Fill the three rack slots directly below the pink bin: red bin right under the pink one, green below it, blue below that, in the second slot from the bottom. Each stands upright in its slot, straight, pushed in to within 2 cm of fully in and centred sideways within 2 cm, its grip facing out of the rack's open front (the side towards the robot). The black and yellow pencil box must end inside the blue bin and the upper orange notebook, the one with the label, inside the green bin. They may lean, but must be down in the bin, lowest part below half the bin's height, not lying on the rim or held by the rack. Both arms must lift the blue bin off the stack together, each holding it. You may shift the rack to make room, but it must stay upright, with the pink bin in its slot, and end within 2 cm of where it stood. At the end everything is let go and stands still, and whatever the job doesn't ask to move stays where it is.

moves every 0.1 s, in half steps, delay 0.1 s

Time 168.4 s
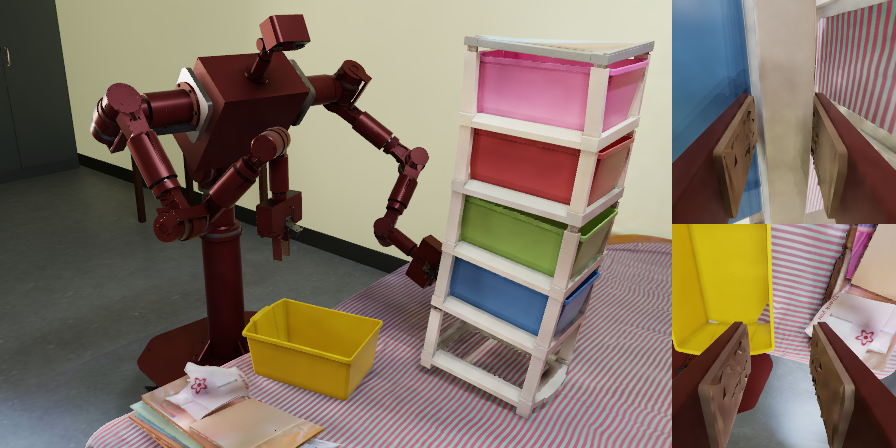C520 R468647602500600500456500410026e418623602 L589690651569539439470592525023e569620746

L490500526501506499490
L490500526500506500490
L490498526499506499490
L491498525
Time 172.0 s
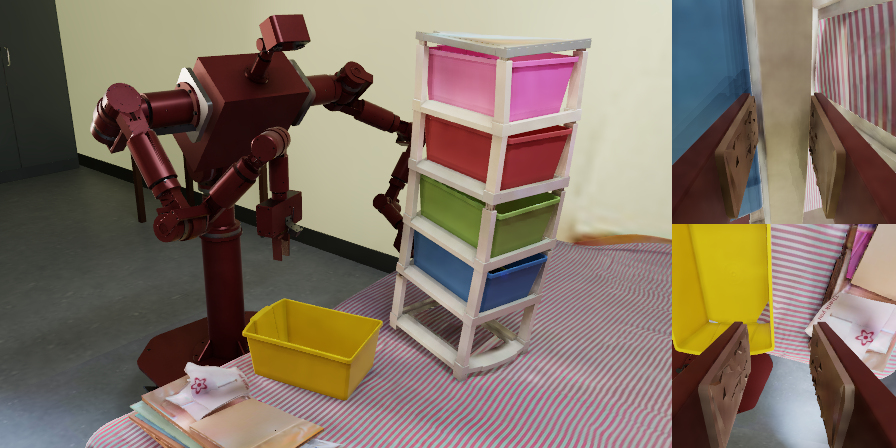C520 R468647602500600500456500410026e418623602 L577690699548539422479592532022e576608788

L502498515
L501500514500504500490
L501498511
L501498511
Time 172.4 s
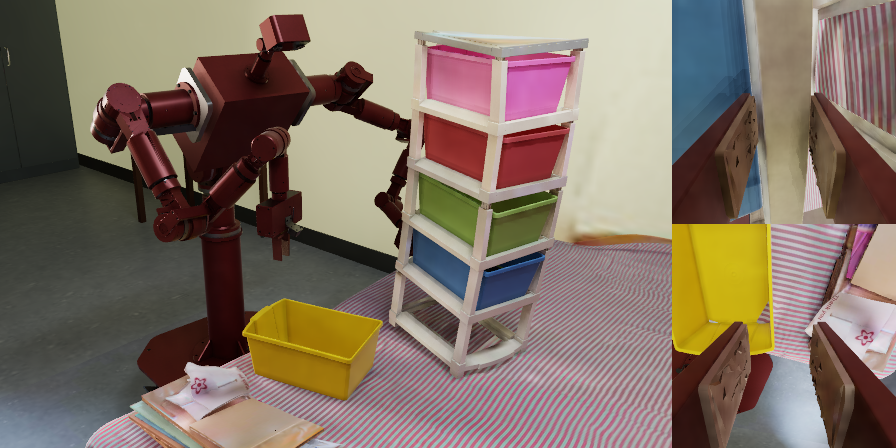C520 R468647602500600500456500410026e418623602 L577690702546539420479592533022e576606791

L501498511499502499490
L500498508
L500500508
L500498508501502499490
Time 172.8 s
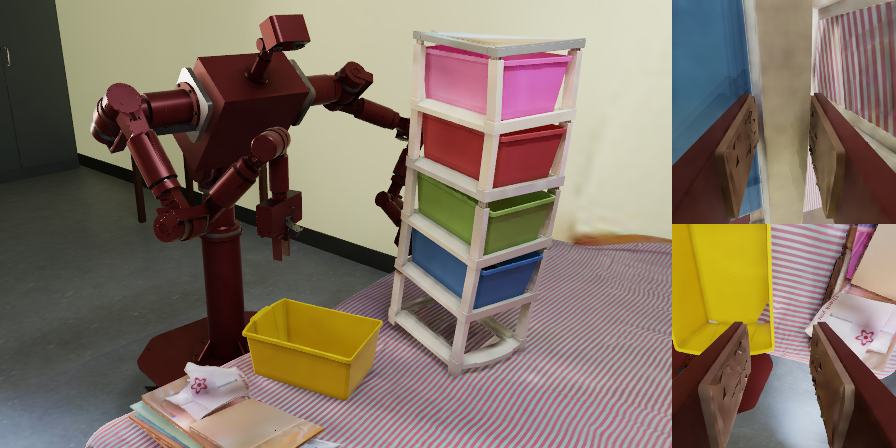C520 R468647602500600500456500410026e418623602 L577690704546539420480592533022e576605792

L500498506
L502498504
L500498506
L500498506500502500490
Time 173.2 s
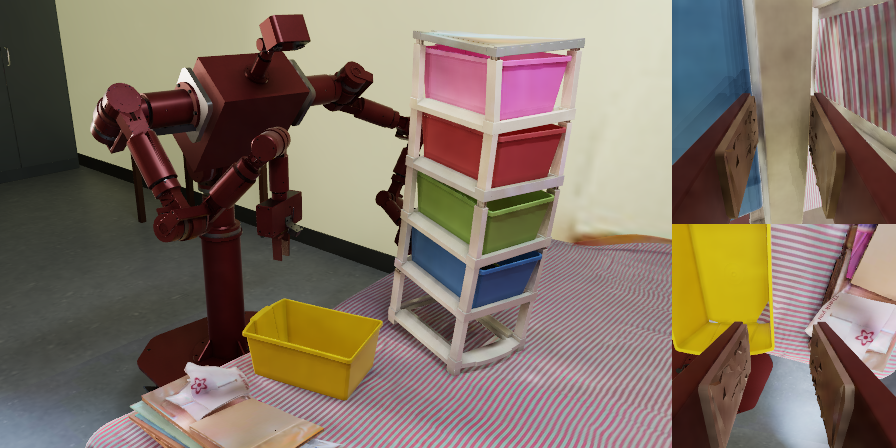C520 R468647602500600500456500410026e418623602 L577690705545539420480592533022e576605793

L500500506
hold
L500498503
L500498506499502499490
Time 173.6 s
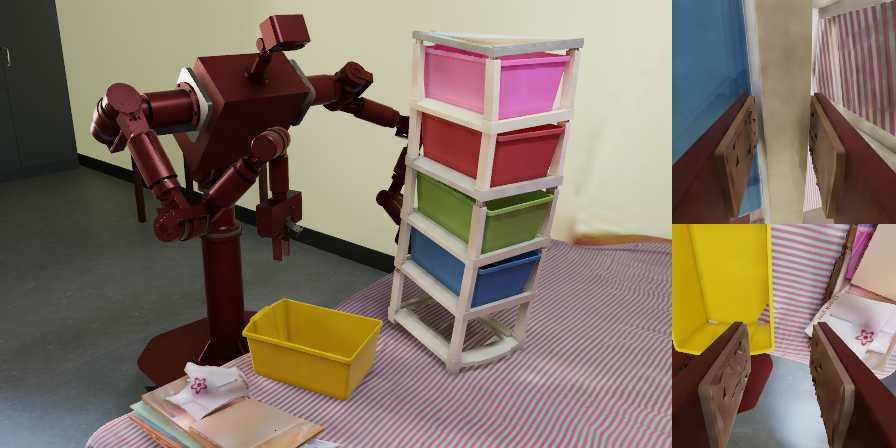C520 R468647602500600500456500410026e418623602 L577690706544539419480592534022e576604794

L500498506
L500498503
L500498503
L502498504
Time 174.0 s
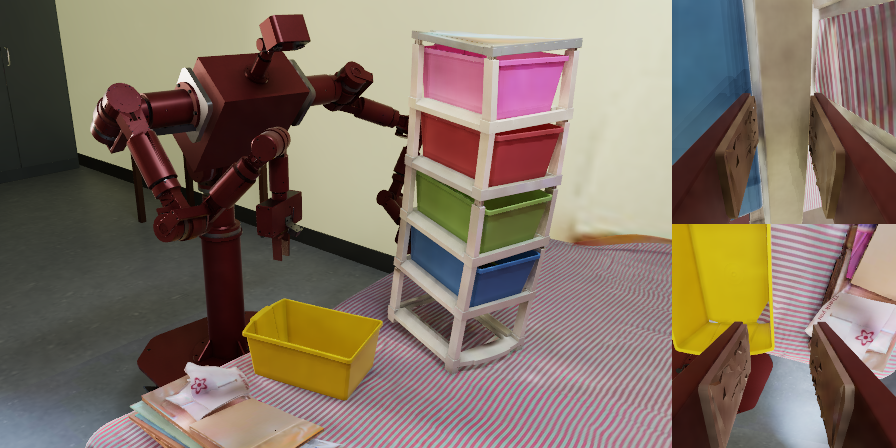C520 R468647602500600500456500410026e418623602 L577690707544539419480592533022e576604795

L500500506501502499490
hold
hold
hold
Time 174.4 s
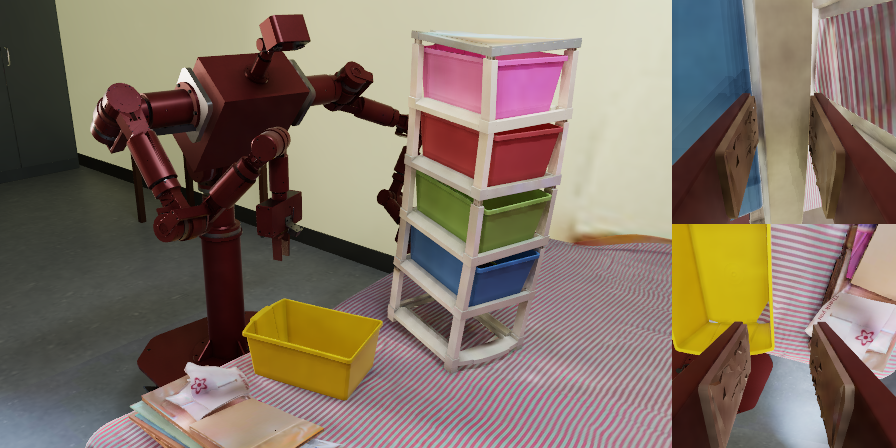C520 R468647602500600500456500410026e418623602 L577690708543539419481592534022e576603795

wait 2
L499502510499502499490
L498508520497504497490
L499510526496504496490
L499510526496504496490
L497510524496504496490
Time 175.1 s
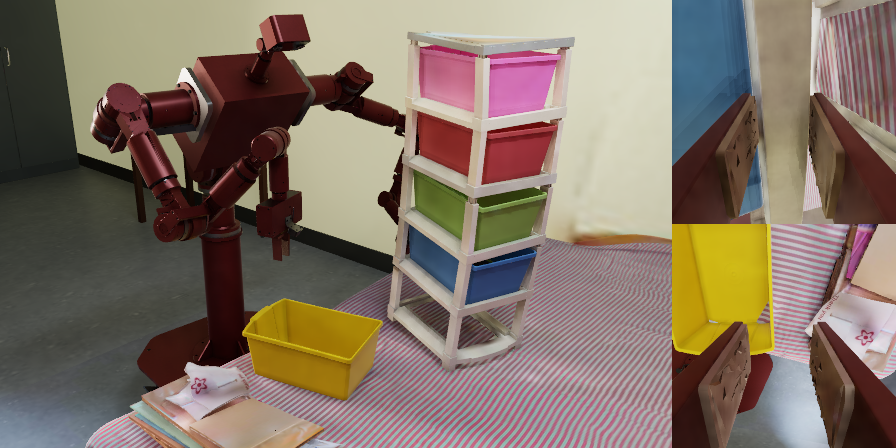C520 R468647602500600500456500410026e418623602 L577692712542536417483593532021e575604796

L498508520
L500504521499504499490
L504500525499506499490
L504498528499506499490
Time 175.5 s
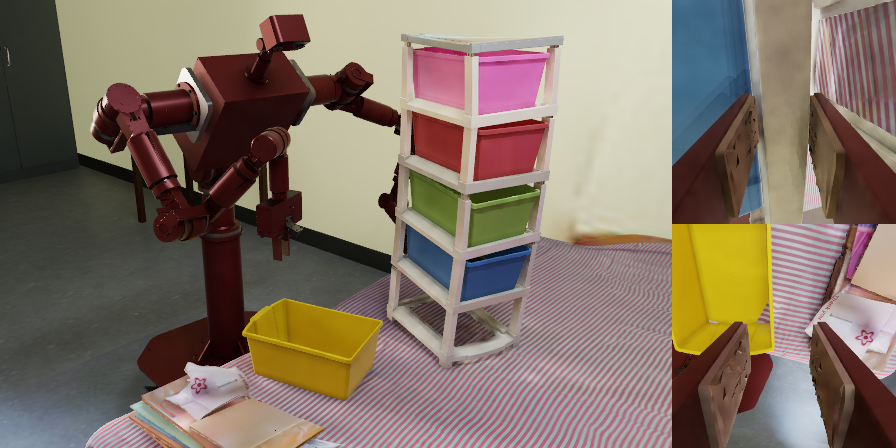C520 R468647602500600500456500410026e418623602 L577694717540534415484594530022e575605797

L504498525500506500490
L503502524499506499490
L501506525
L501508525497504497490
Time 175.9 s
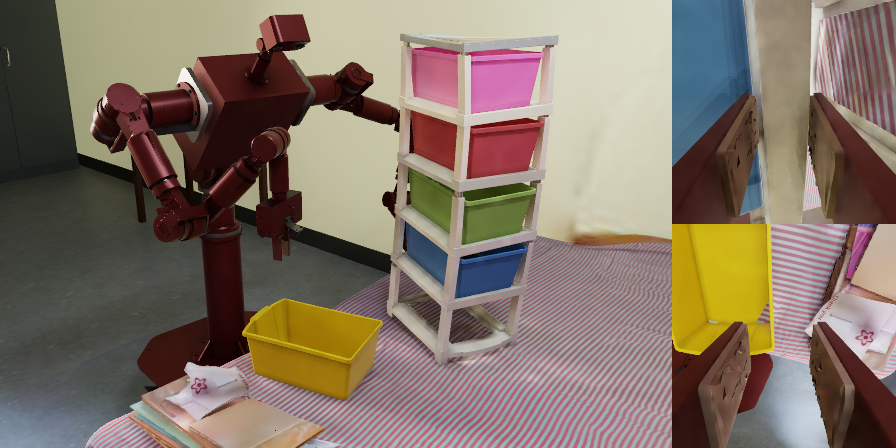C520 R468647602500600500456500410026e418623602 L578694723537533413486594530021e574603799

L501510525494504497490
L500508518
L498504509
L499504504499502499490
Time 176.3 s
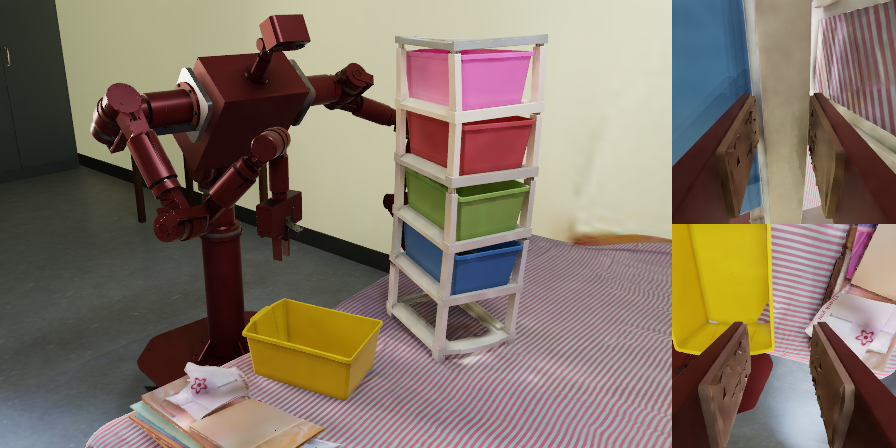C520 R468647602500600500456500410026e418623602 L578696727536531412487595529021e573605799

L499504501497502497515
L499502499499500499516
L500500503500500500508
L499500504
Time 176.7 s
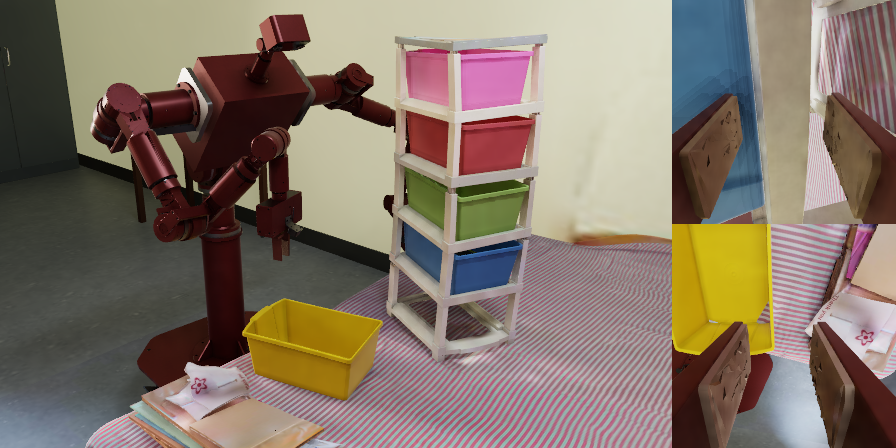C520 R468647602500600500456500410026e418623602 L578696728535529411489596527037e573606798

L494496513
L490492523
L490492526
L491492525
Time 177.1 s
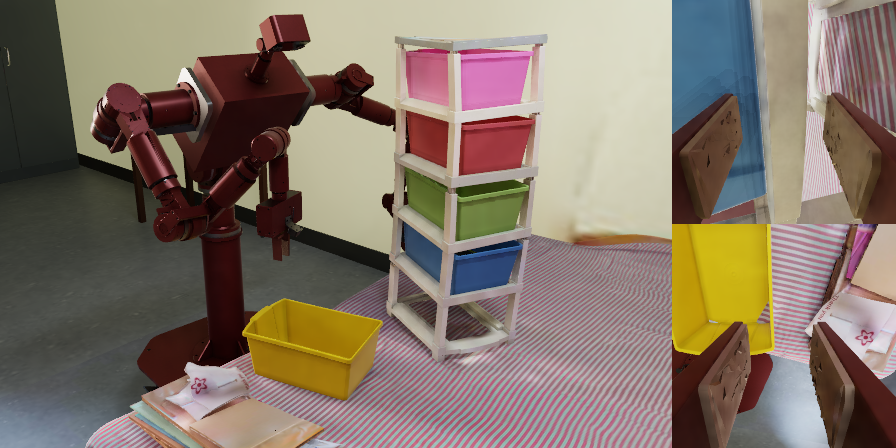C520 R468647602500600500456500410026e418623602 L576695731535529411489596527037e572606800

L490494523
L491494522
L494494519
L490466529
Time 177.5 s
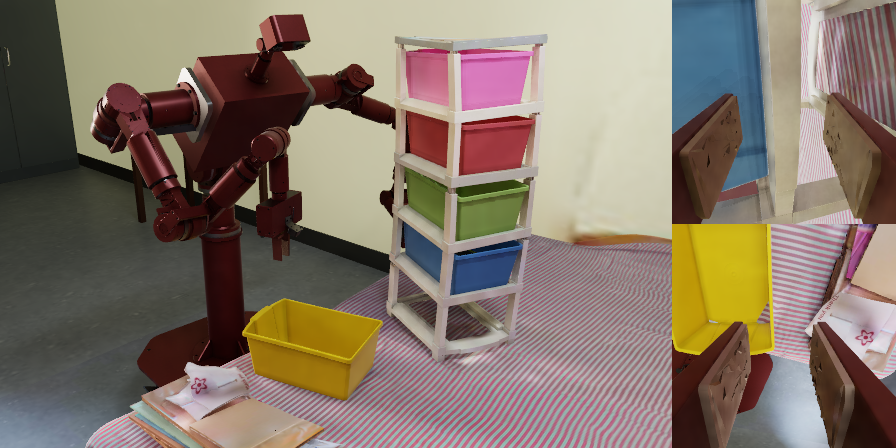C520 R468647602500600500456500410026e418623602 L575694735535529411489596527037e572604803

L485438538
L493458526
L499490504
hold
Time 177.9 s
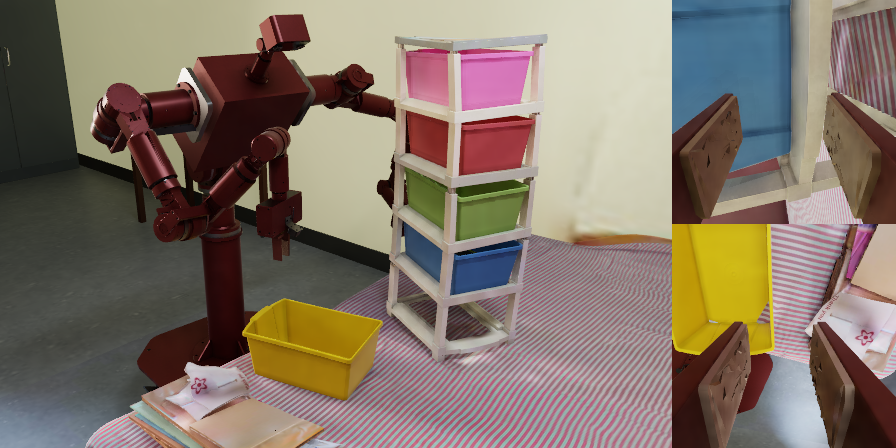C520 R468647602500600500456500410026e418623602 L572685741535529411489596527037e572597808

hold
hold
hold
hold
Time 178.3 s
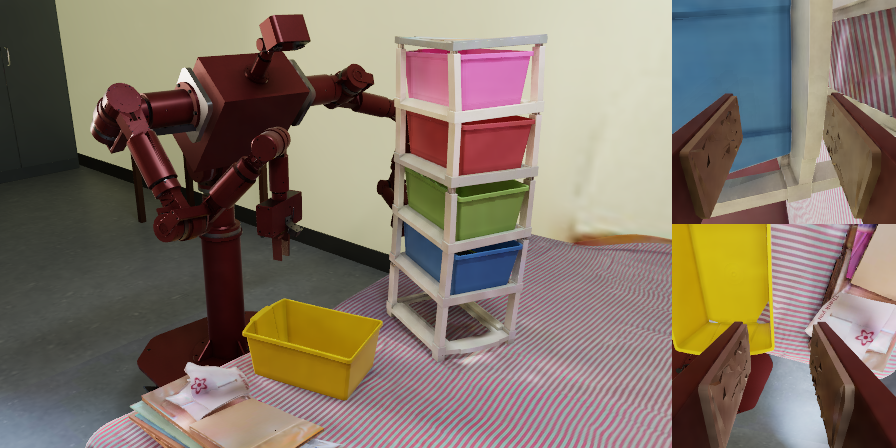C520 R468647602500600500456500410026e418623602 L572685741535529411489596527037e572597808

hold
hold
hold
hold
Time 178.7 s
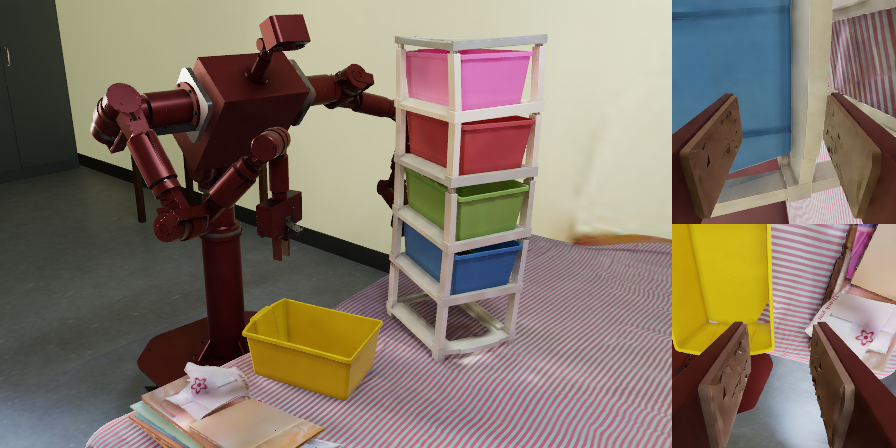C520 R468647602500600500456500410026e418623602 L572685741535529411489596527037e572597808

hold
hold
hold
hold
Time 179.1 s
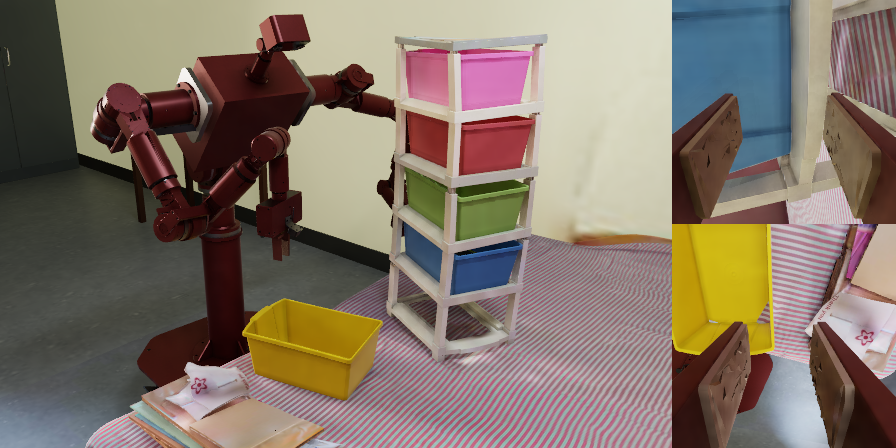C520 R468647602500600500456500410026e418623602 L572685741535529411489596527037e572597808

done
